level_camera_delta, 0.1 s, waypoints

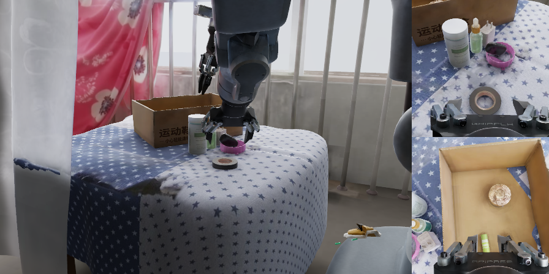R -13 155 1102, -29 95 -11, -36 0 93, 30. L 50 226 777, -4 74 68, 100 0 7, 77. Camera 298, 0 27 96, 100 0 0

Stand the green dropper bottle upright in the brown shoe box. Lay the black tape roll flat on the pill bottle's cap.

R515490464499500501501 L500500500500499500501
